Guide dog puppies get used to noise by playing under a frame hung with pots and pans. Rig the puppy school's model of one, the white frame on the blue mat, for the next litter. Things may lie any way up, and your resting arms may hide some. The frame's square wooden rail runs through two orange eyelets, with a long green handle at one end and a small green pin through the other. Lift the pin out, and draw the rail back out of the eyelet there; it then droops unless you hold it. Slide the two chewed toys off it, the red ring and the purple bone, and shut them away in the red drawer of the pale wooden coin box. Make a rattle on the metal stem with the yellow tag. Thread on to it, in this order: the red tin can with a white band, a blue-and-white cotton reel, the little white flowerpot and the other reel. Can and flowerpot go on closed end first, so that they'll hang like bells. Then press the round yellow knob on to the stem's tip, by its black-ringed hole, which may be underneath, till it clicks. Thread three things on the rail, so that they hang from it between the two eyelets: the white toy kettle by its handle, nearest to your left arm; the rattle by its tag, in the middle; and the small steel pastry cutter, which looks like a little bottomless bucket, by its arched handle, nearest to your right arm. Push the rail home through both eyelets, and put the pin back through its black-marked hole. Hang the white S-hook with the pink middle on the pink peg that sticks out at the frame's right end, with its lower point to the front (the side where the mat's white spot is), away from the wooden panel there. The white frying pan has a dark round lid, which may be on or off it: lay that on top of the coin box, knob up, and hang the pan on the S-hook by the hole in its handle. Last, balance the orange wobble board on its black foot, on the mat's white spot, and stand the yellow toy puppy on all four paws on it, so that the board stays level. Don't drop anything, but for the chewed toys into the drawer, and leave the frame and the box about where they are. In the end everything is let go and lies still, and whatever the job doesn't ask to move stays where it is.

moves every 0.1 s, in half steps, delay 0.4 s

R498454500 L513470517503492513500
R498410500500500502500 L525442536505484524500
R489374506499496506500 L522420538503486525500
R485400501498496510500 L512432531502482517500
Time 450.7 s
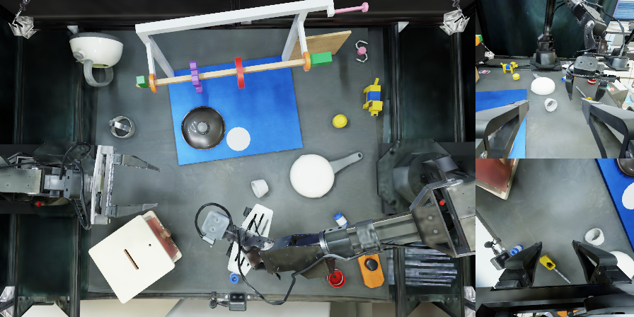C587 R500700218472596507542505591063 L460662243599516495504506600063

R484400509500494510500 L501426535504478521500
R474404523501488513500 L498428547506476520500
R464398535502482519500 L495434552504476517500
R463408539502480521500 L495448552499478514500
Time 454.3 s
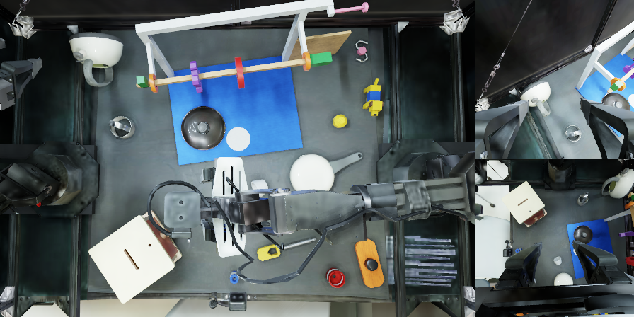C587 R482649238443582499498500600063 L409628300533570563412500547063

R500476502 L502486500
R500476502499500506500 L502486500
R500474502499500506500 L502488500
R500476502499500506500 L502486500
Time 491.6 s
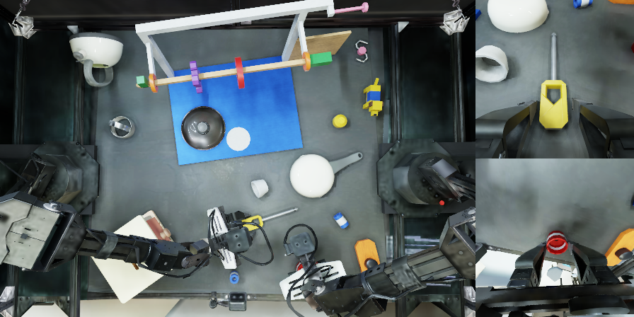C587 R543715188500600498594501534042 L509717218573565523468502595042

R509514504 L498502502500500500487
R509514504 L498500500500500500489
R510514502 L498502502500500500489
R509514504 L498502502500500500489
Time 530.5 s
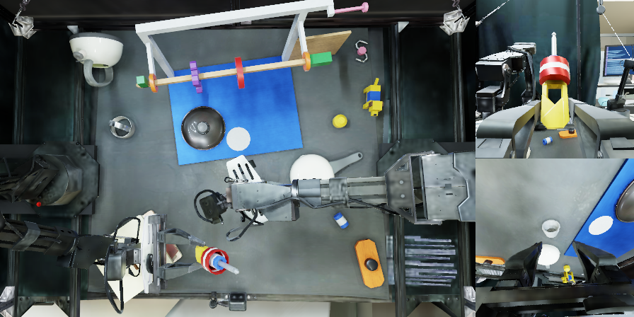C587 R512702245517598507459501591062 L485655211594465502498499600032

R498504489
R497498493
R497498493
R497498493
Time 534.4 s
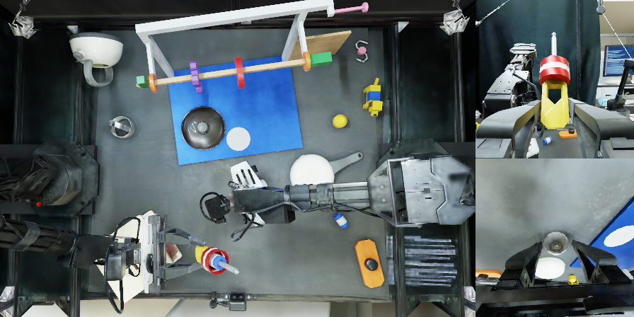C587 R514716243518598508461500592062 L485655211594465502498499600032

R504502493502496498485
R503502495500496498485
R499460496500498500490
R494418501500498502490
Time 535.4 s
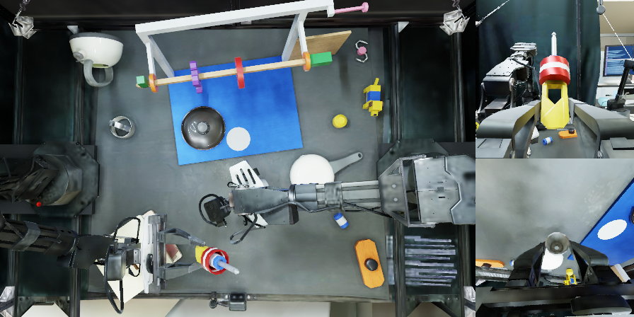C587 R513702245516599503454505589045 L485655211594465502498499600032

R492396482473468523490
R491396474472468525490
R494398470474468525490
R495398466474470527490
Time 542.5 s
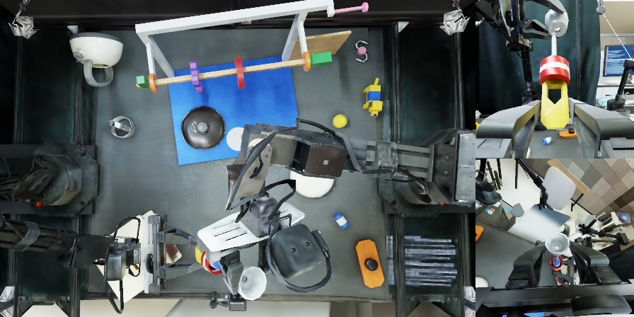C587 R503623208500542409415452478045 L485655211594465502498499600032

R492512500
R492514500
R490518500
R492518500
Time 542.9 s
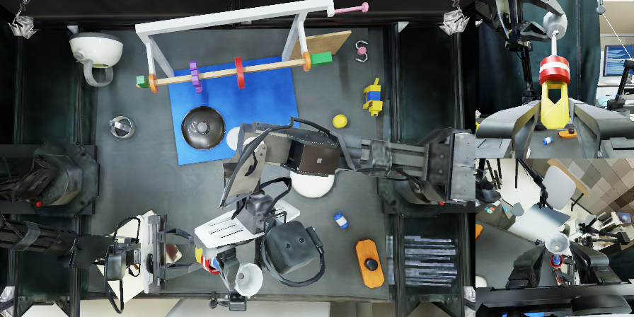C587 R502625208500542409415452478045 L485655211594465502498499600032

R494518499
R495516497
R493518496
R493518494
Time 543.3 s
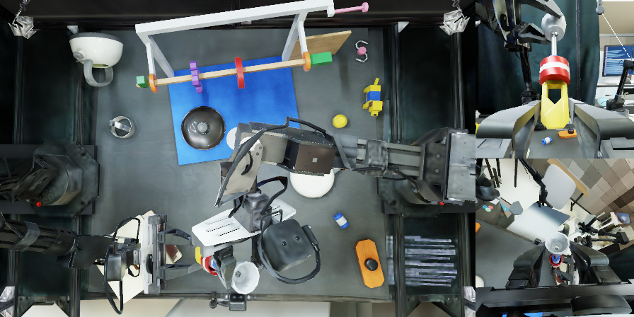C587 R500627208500542409416451478045 L485655211594465501498499600032

R495518495
R495518497
R493520494
R491518494
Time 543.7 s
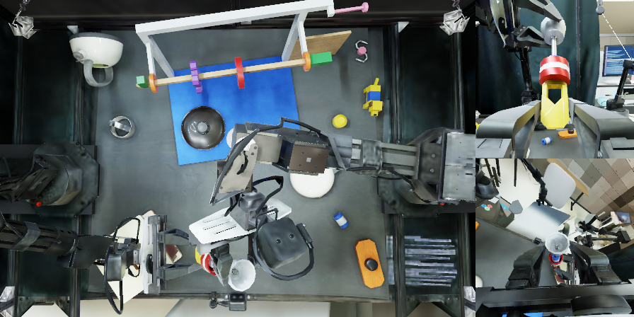C587 R499629209499542409416451478045 L485655211594465501498499600032

R491520494
R493520496
R493518494
R493518494
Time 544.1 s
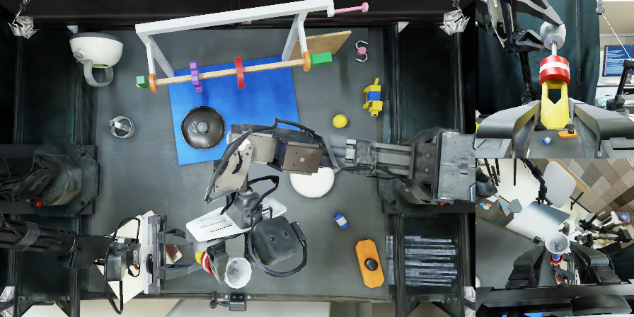C587 R497632209499542409416451478045 L485655211594465501498499600032

R493520494
R493518494
R493520492
R493518494
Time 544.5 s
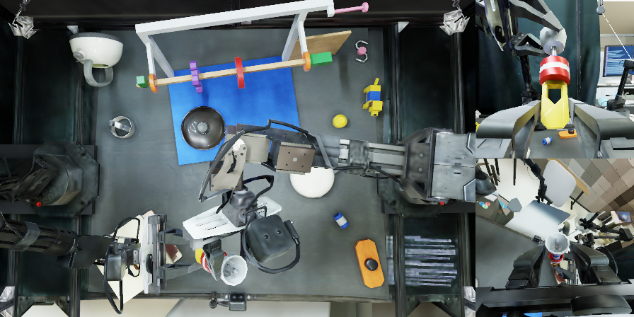C587 R496634209499542409416451478045 L485655211594465502498499600032

R493516492
R497512495
R502506492
R501504494
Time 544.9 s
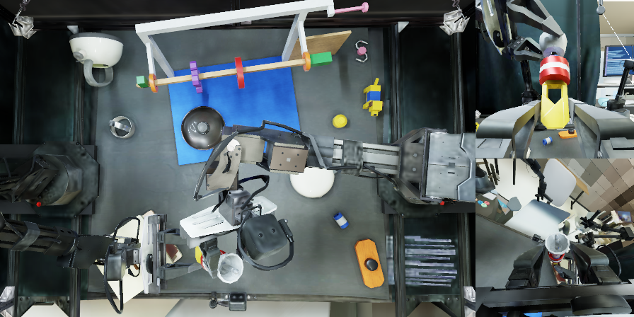C587 R494637209499542409416451478045 L485655211594465502498499600032

R502502492
R501504494
R501502494
R504502493
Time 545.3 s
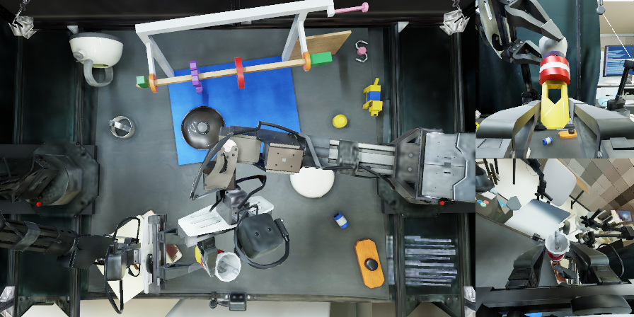C587 R493639209499542409415451478045 L485655211594465502498499600032

R504502493
R501502494
R502502492
R501500494
R503500495
R503500495
R503502495
R501502494
R503500495
R503500495
R503500495
R501500494
R504500493
R501502494
R501500494
R501500494
R501500494
R503500495
R501500494498498500519
R501502494498498500519
R501502494498498500513
R504500493
R503500495
R503500495
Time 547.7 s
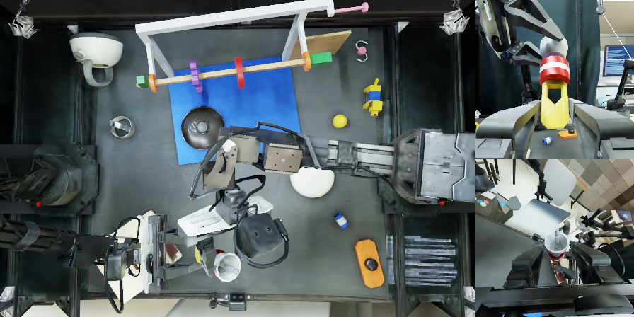C587 R493639209499542409415451478061 L485655211594465501498499600032

R503498495
R508468530500498502500
R515440565503500505500
R542420544510504510500
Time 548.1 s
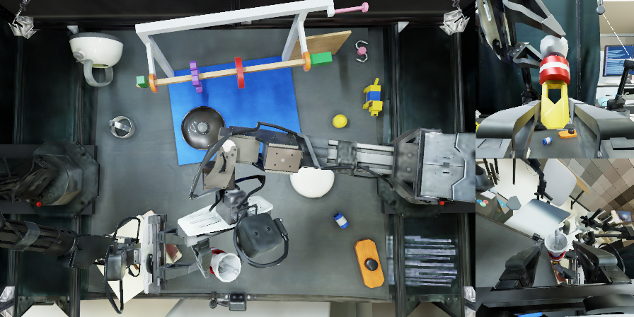C587 R493639209499542409416451478062 L485655211594465501498499600032

R565416510517508514500
R586428472522506513500
R591456457523504507500
R582480463521504505500
R574508469524504501493
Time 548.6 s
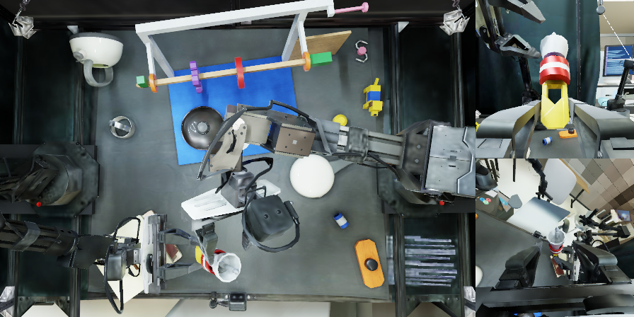C587 R498629216495547412417449477062 L485655211594465501498499600032

R569534476527504498493
R566548478528504494500
R559558482526504491500
R554568489526502491500
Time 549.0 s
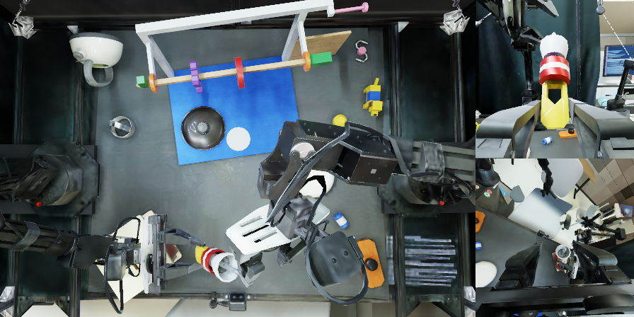C587 R512624211490559419419448472059 L485655211594465501498499600032

R549572490524502491500
R548574494524500493500
R546574496524500493500
R543578499526500491500
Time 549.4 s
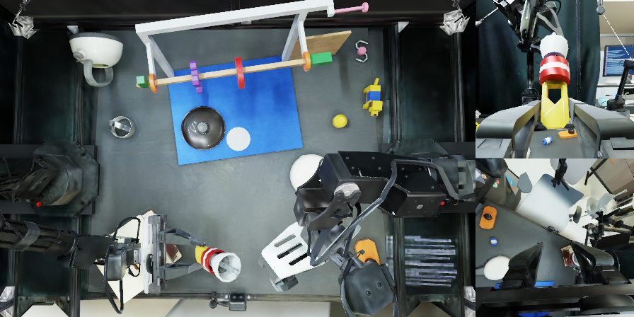C587 R522634208491572431417456466056 L485655211594465501498499600032

R545578502526498493500
R544578504526496495500
R544578505526496495500
R542578505526496495500
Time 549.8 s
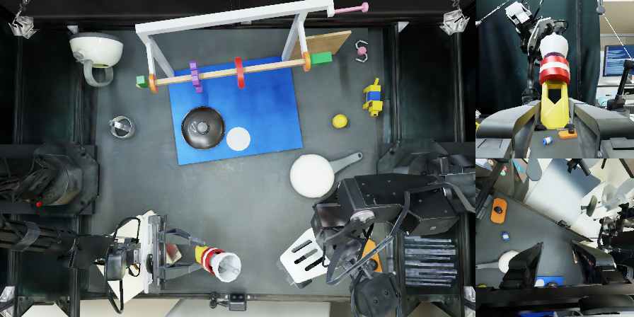C587 R530647209493582443415465461056 L485655211594465502498499600032

R543578507526496495500
R543578507525496497500
R543580509523494497500
R543580511523492499500
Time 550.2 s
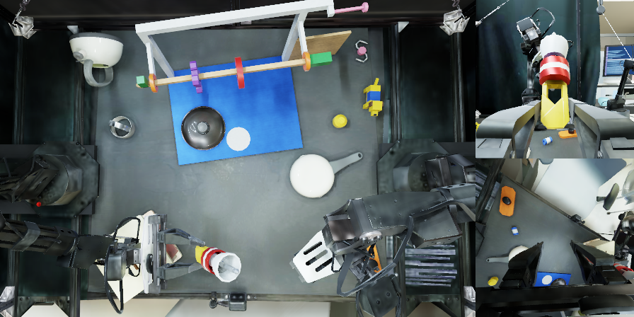C587 R538660210495590456415473455056 L485655211594465502498499600032

R542580513525492499500
R529552508516496500500
R531552507515494499500
R537562510516494500500
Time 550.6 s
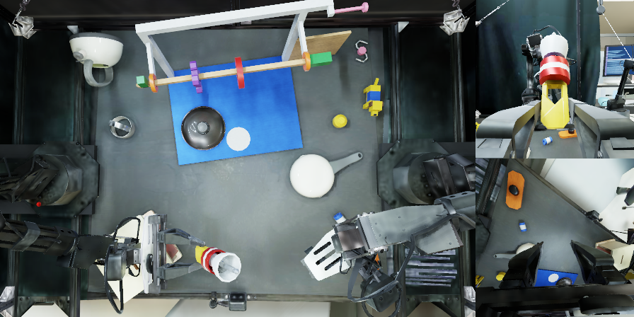C587 R545673212497595469416480449056 L485655211594465502498499600032

R545572512520492500500
R531550507515494499500
R533550509513494497500
R540562515515494497500
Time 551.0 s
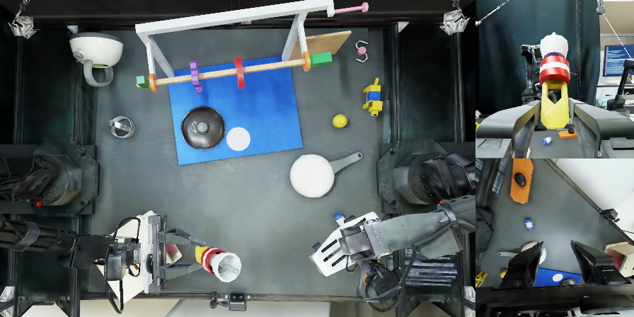C587 R550683215496598479418485445056 L485655211594465502498499600032

R546568514517492498500
R533548509513494499500
R530540511511496496500
R530540513511496494500
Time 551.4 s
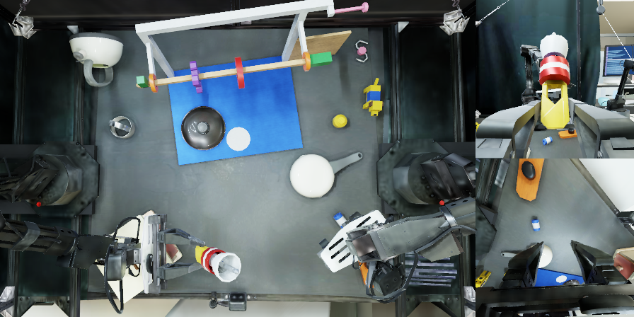C587 R556692217497599487419490442056 L485655211594465502498499600032

R528538512510496494500
R527536510510496494500
R523530509509496496500
R521526507507496495500
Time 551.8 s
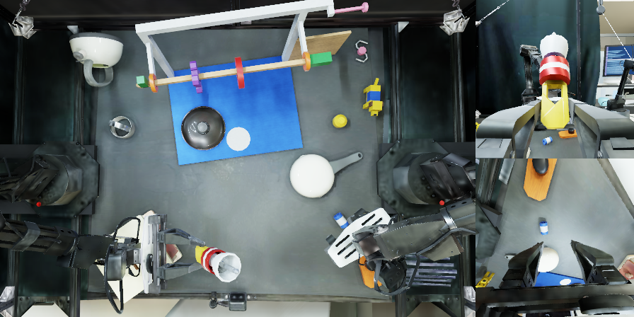C587 R561699219497600493420493440056 L485655211594465502498499600032

R519526506507498495500
R519524508507498495500
R519524508508496493500
R519524508508496493500
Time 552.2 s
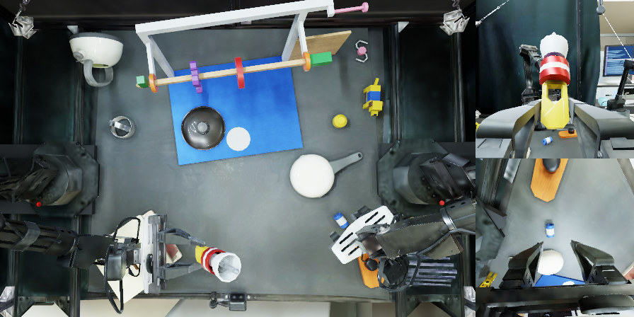C587 R564703220498600496421496438056 L485655211594465502498499600032

R515520505505498495500
R511514505505498495500
R510512502503498495500
R510512502505498495500
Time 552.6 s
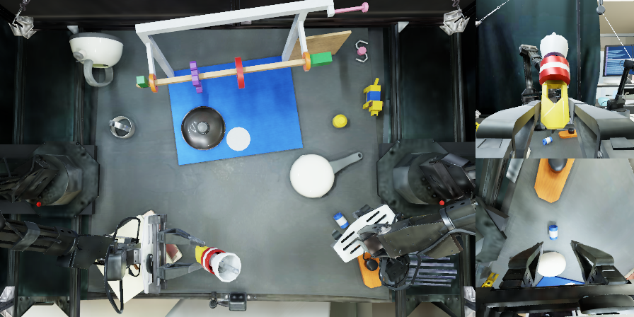C587 R566705221499600498421498438056 L485655211594465502498499600032

R508510502503498497500
R508510502
R509510504503498495500
R507508504503498495500
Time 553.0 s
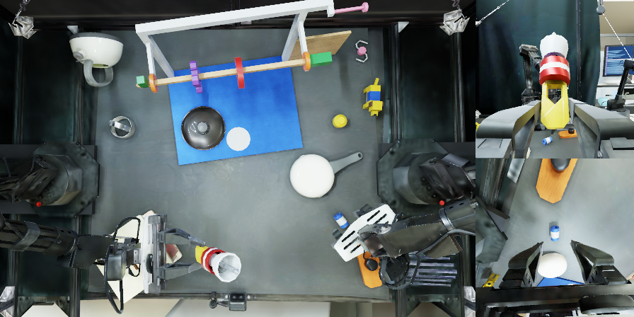C587 R566706221499600498421498438056 L485655211594465502498499600032

R509510504505498495500
R507508504505498497500
R505508503
R508508502
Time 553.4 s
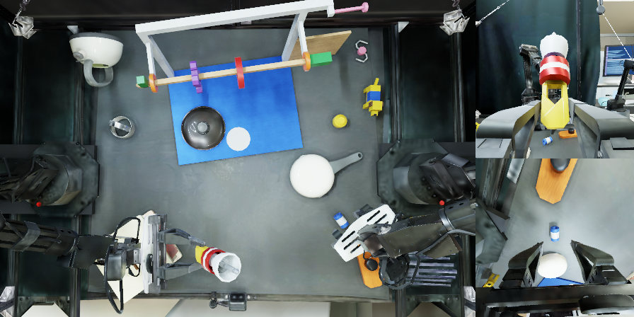C587 R567706221499600498421498438056 L485655211594465502498499600032

R508508502
R510510502503498495500
R508508502
R507508504
